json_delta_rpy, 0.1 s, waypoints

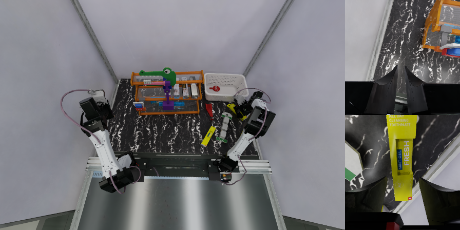R 399 -506 29, 35 11 -93, 57 -81 12, 67. L 246 402 297, 80 18 -57, 23 -97 0, 14. Camera -152 17 975, 49 2 -87, 3 -100 -1

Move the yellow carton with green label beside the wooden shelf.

{"right": {"position": {"x": -3.5, "y": -0.4, "z": -2.8}, "rotation": {"roll": -0.1, "pitch": 0.5, "yaw": 0.1}, "grip": 0.79}, "left": {"position": {"x": 0.5, "y": -0.4, "z": -0.4}, "rotation": {"roll": -0.1, "pitch": 0.1, "yaw": -0.8}}}
